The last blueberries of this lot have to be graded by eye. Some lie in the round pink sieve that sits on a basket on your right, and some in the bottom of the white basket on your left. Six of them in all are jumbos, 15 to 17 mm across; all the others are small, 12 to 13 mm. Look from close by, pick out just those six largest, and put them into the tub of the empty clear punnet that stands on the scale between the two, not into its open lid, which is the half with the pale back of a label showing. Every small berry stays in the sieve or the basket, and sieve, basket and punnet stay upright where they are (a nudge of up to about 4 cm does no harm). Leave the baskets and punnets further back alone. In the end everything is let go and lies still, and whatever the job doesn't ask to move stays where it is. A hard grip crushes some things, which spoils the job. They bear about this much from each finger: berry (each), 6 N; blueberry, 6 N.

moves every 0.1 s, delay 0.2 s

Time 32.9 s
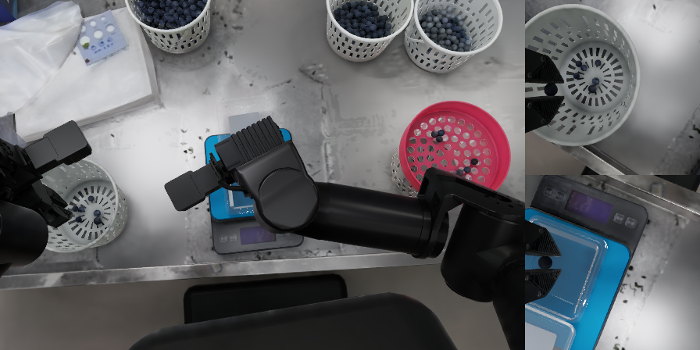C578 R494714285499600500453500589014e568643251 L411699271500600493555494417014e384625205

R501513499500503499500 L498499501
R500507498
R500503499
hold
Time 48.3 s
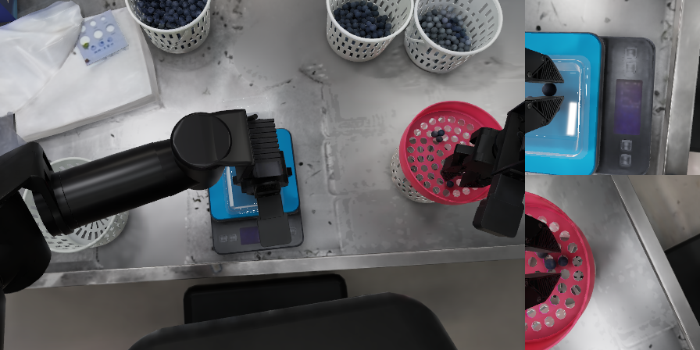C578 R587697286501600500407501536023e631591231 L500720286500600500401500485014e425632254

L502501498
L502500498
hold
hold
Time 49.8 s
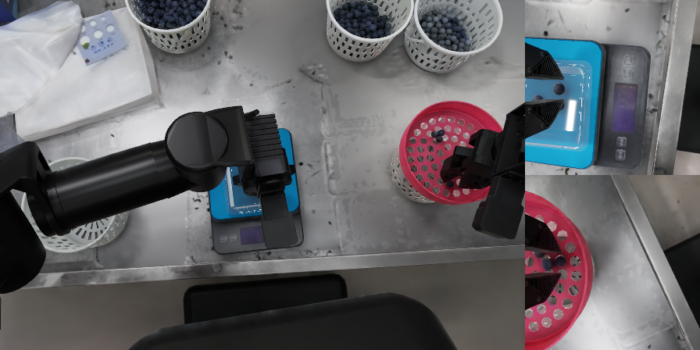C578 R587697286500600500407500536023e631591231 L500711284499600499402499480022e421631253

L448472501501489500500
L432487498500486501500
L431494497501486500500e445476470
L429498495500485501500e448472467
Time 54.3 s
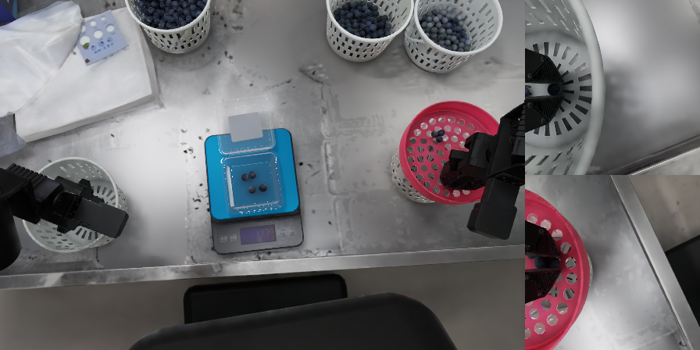C578 R587700285501600499407502536013e631592232 L414731274501600500463500407013e379613215

R500475506 L495447506
R500491504 L494440505
L494445506
L494454506
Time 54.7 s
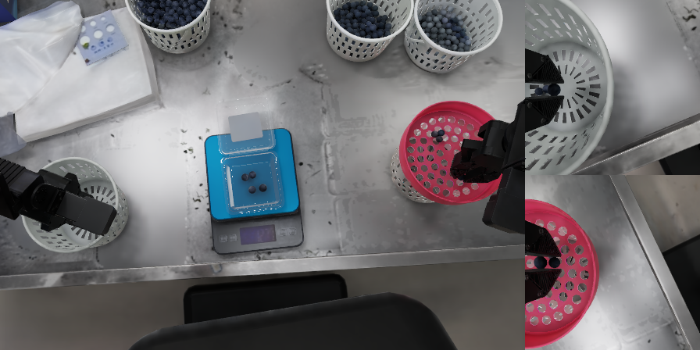C578 R587690286501600499407501536013e632589229 L414714274501600498463499407013e375604212

L496474504
L496490504
L498498501
L498499501
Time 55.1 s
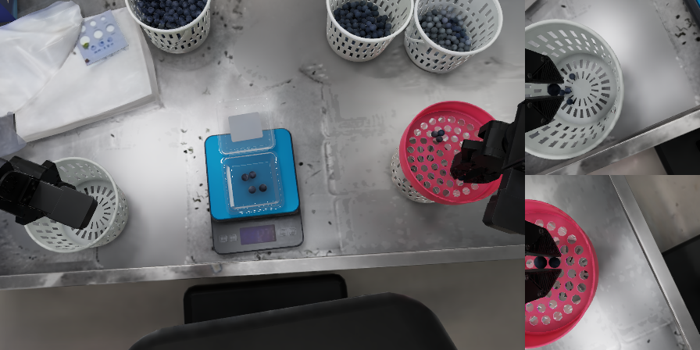C578 R587690286501600499407501536013e632589229 L413699275501600500463500407013e373595209

L499499501
L499499502
L499499501
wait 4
R497505502 L509495502
R494509504 L518491503500498500500
R490519504 L536489507
R488528504 L547489508500498499500
R491525500 L561494510501498498500
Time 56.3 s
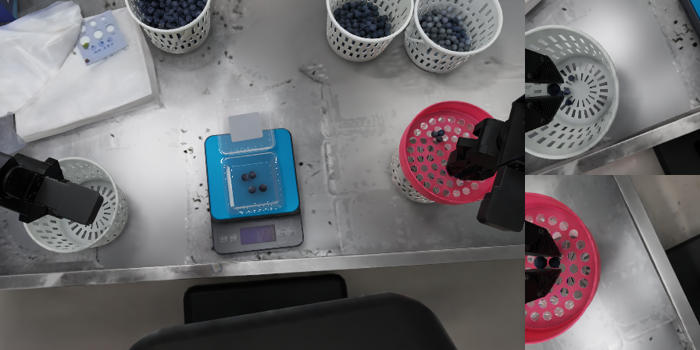C578 R585692288501600500407501536013e631590231 L416697276499600499466499406013e373598211

R497518498 L567498510501498498500
R500512498 L572501507500498498500
R500509498 L571502507500498498500
R500505498499500500511 L571503506500498497500
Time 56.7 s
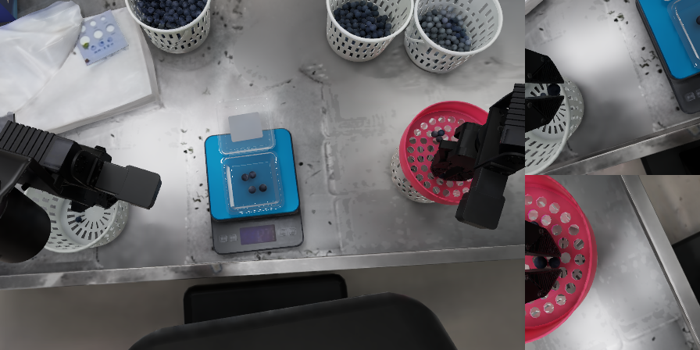C578 R582700289501600500406501535013e629594235 L437694280498600500471500404013e381612222

R501503498500500500511 L569503507500497498500
R501502499500500500508 L569503506500497499500
R501502499 L570504506500498499500
R502502503 L564515505500498499500
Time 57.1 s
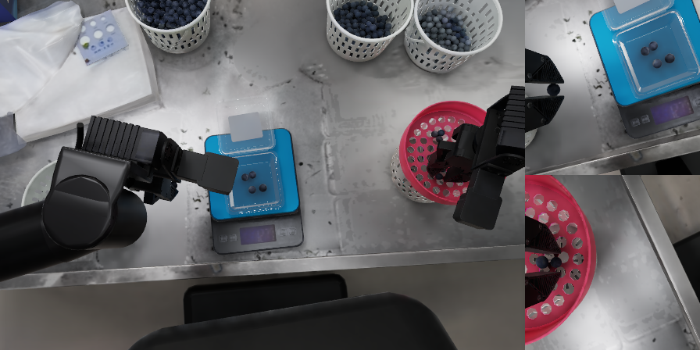C578 R582701289501600500406501535022e629595235 L463696283499600500478500403013e398628237

R503502506 L558525505500497499500e553512526
R503501507 L537537501499497500500e537512510
R503501507 L518541501500498500500
R501500505 L506539496499497500500
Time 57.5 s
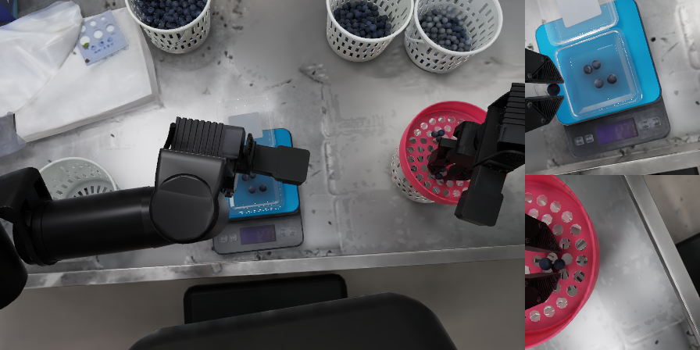C578 R583701291501600500406501535023e629596236 L486704286500600500483500401013e418635248

R500500502 L503533493499497500500
L503522496499497500500
L502515495
L502507498
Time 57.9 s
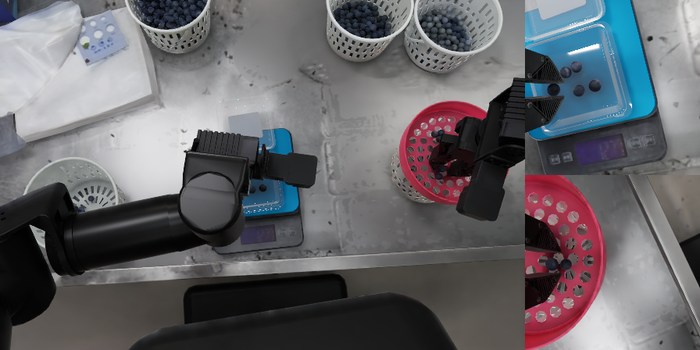C578 R584701292501600500406501535023e628596237 L489717286500600501487501401013e424640245

L502503498
L502500499
L502500499
L502500499
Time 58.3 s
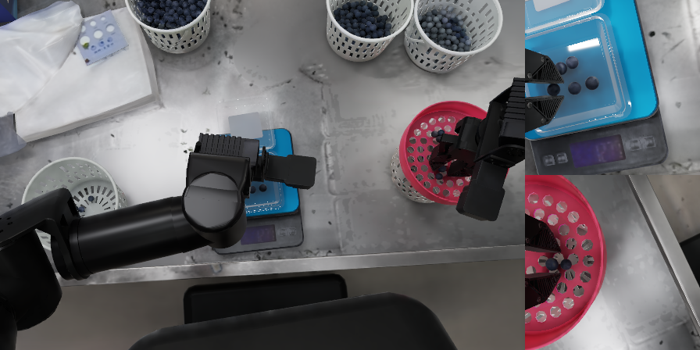C578 R584701292501600500406501535023e628596237 L489720286500600500488500401013e425642243

L502500499
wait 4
R499501500 L500500499500499500509
R499501501 L500500499500499500509
R499501500500500500489 L500497500500500500507
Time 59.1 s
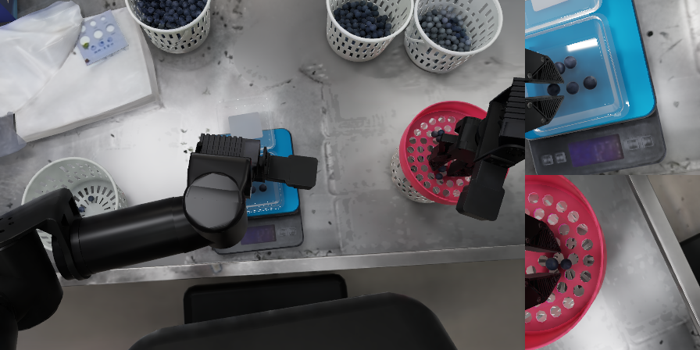C578 R584701292501600500406501535023e628596237 L489720285500600500488500401014e425642243

R500501500500500500489 L500493500
R500501500500500500492 L499481501
L498472502
R500493499 L494460504
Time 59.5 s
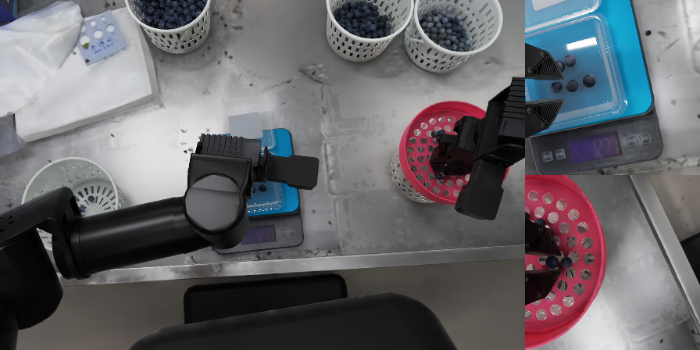C578 R583702292501600500406501535014e628596237 L490718284500600499489499401022e425641244

R500485499 L490453504
R501471502 L471459504
R501462504 L452468503
R501475506 L438483500
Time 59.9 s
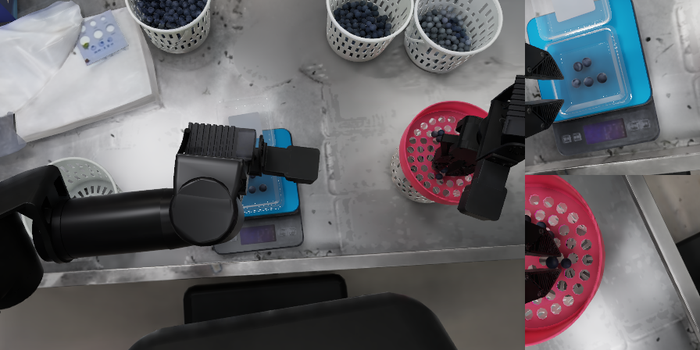C578 R583698291501600499407501535013e629595236 L487702284501600499488499401022e419634249

R500491504 L436492498e444477472
L434497494e445475466
L433495495
L432497494
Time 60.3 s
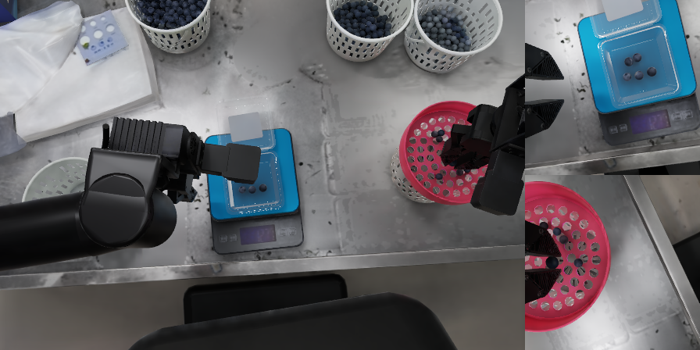C578 R583690292501600500406501535013e630592235 L465696283501600500487500401022e400626241

L432499492
L432499491
L432499490
L436499491
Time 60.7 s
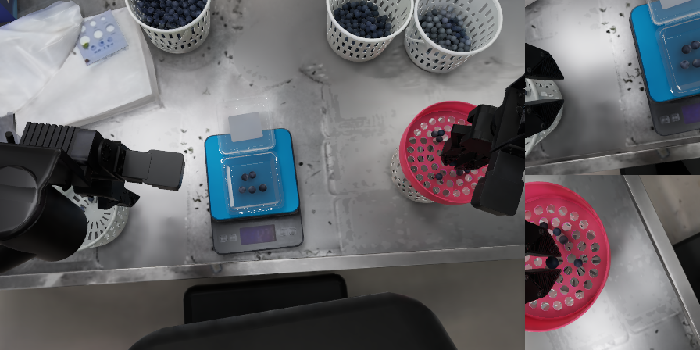C578 R584690292501600500406501535013e630592234 L440695280502600500487500401022e382614225

L440500492
L453500493
L463499495
L481499497
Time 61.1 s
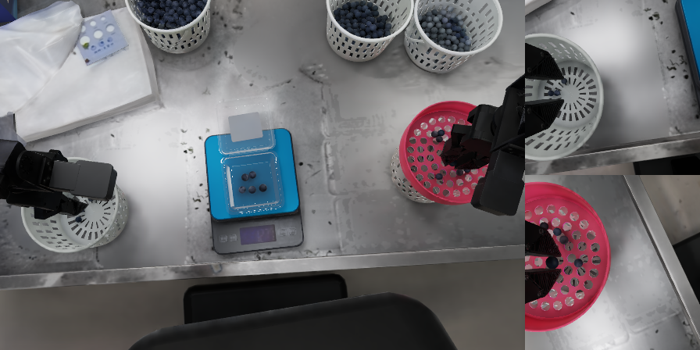C578 R584690292501600500406501535013e630592234 L418695277502600500488500401022e374599212

L491499500
L498500500
hold
hold
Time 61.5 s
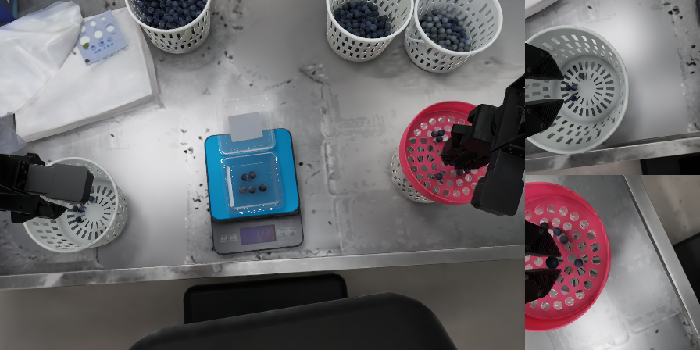C578 R584690292501600500406501535013e630592235 L411695276500600500488500401022e372594209

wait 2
R491496500500503500500
R483491500500506500500
R467489499500507501500
R456489499500508501500
R445494497500509501500
R440499497500510501500
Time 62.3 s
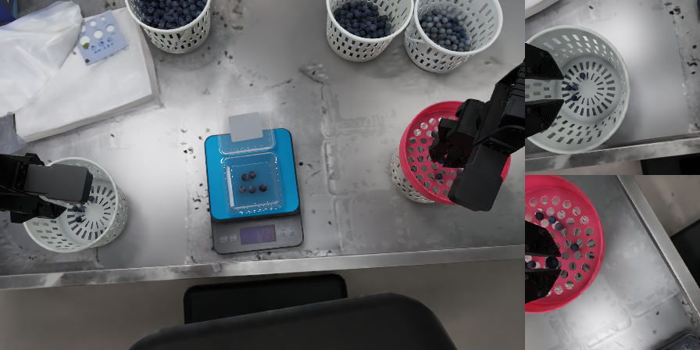C578 R575686292501600500411501545013e629593237 L411695276500600500489500401022e372594209

R437504495499511501500
R438508496499512501500
R438511497499512501500e464541530
R438513497499512501500e458543529
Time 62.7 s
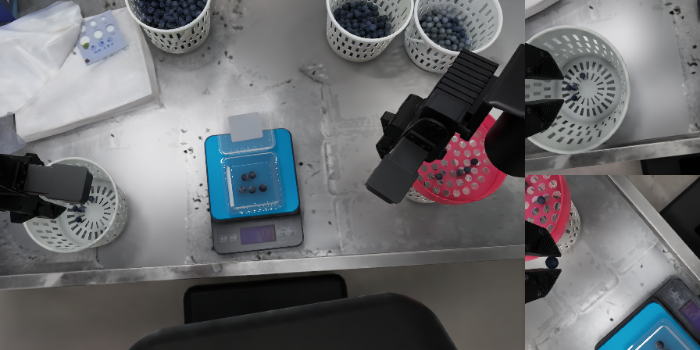C578 R552685293501600500421501561013e621602247 L411695276500600500489500401022e372594209

R437516497499513502500
R440516499499514501500
R441518499499514500500
R440518499499513500500
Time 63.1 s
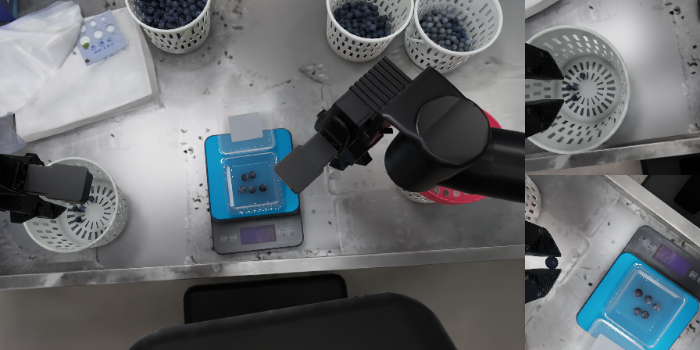C578 R527690294500600500435500576013e604617258 L411695276500600500489500401022e372594209

R448529498499513500500
R455538499499513500500e448518507
R474546497498512499500e463517498
R489545498500511499500
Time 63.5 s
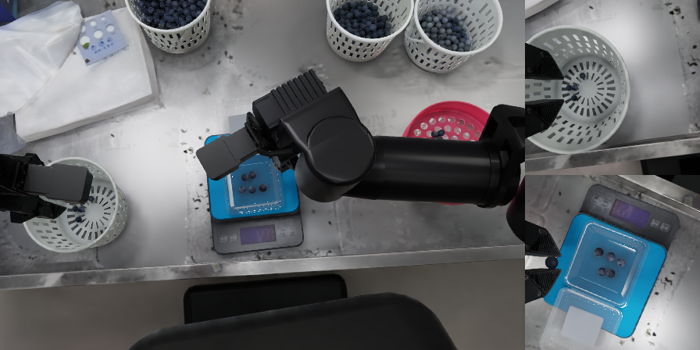C578 R505699295500600500453500588013e582627265 L411695276500600500489500401022e372594209

R499541496499511499500
R500533494498510500500
R500521498499509500500
R500514497499507500500
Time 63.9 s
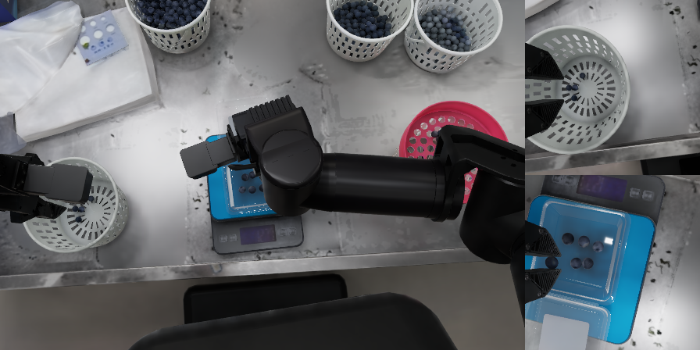C578 R500716295500600500468500595013e571634262 L411695276500600500489500401022e372594209

R499507498500503500500
R500503498
R499501499
R499502499
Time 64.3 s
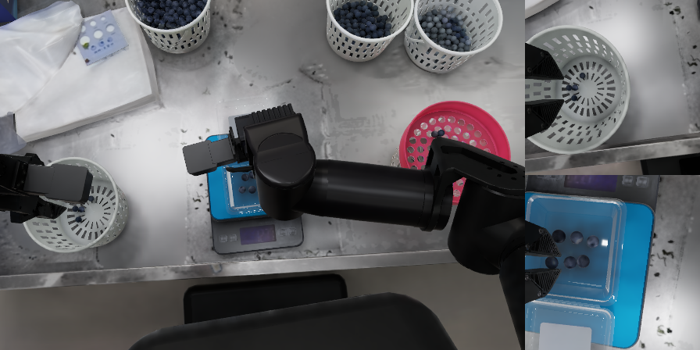C578 R500720295500600499475501597013e569637260 L411695276500600500489500401022e372594209

hold
hold
hold
hold
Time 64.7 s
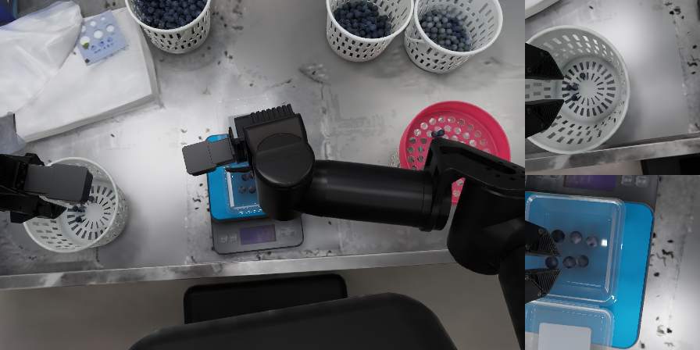C578 R500720294500600499476501597013e568637259 L411695276500600500489500401022e372594209

hold
R500500500500500500510
R500500500500500500510
R500500500500500500507
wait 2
